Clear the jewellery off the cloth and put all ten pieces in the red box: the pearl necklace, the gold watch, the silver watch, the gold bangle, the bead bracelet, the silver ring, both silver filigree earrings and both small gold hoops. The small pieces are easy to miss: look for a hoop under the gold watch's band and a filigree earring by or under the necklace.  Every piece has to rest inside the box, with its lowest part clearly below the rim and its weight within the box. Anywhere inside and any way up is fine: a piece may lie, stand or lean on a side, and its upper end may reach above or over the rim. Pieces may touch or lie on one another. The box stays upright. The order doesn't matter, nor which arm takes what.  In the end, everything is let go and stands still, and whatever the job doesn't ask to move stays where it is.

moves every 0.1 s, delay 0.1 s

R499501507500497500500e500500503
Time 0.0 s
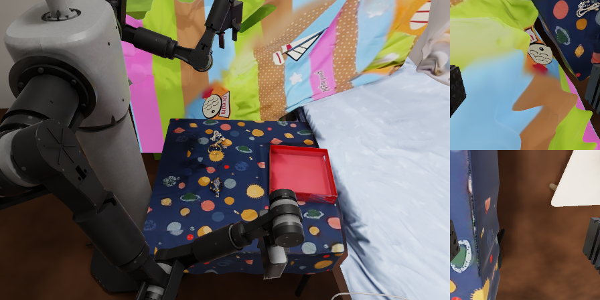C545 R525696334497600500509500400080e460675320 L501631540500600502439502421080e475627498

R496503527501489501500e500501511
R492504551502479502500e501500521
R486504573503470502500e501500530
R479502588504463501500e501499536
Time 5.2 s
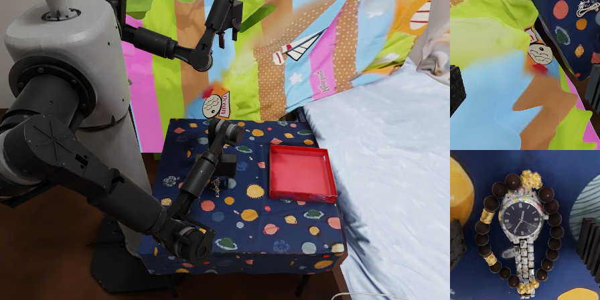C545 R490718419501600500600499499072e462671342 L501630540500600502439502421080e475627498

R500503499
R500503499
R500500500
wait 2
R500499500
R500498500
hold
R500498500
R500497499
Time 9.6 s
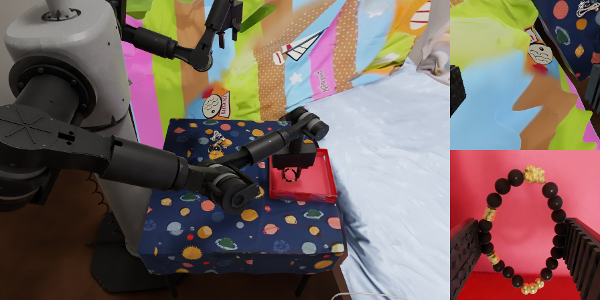C545 R560707421508600504600492501050e490636360 L501630540500600502439502421080e475627498

R502502499e501497502
hold
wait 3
R500506500
R500512500
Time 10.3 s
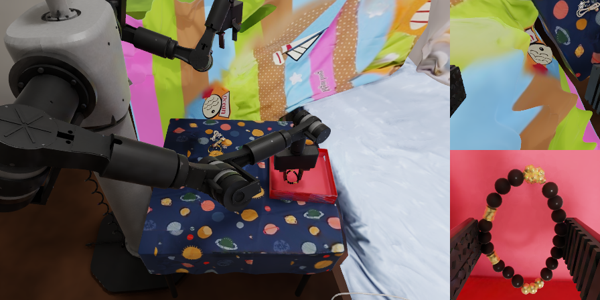C545 R561709421508600504600492500050e491634361 L501630540500600502439502421080e475627498

R499514500
R499514500
R499508500500499500514
R499502501500499500512
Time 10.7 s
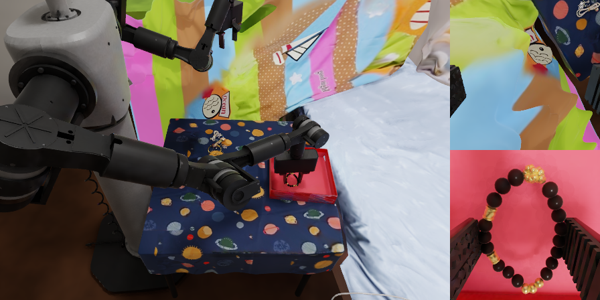C545 R562713420508600504600492501053e490634362 L501630540500600502439502421080e475627498

R500501500500500500506
hold
hold
hold
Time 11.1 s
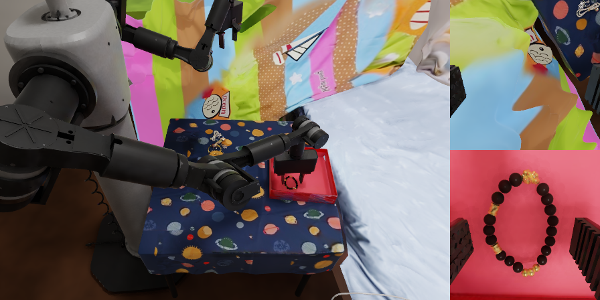C545 R562714421508600504600492501063e490634362 L501630540500600502439502421080e475627498

hold
R500491500
R500482500
R491470499497498504471
R481462498494497508471
R474464499497498504487
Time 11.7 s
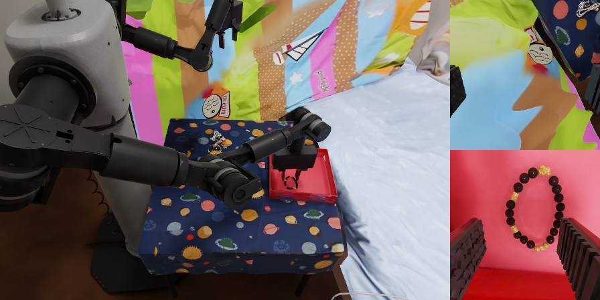C545 R558705420502600501600498503042e491634361 L501630540500600502439502421080e475627498

R467471499
R479489496
R496500498
hold
